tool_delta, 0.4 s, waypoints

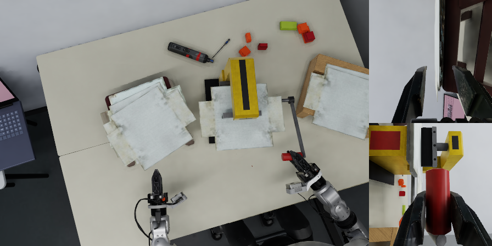R 336 1078 58, -65 -3 76, 0 -100 -4, 24. L -86 1106 -1, -7 -1 100, 0 100 1, 34. Camera 1261, 0 99 14, 100 0 0

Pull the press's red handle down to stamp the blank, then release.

R472578541505502503476 L500500500500500500501
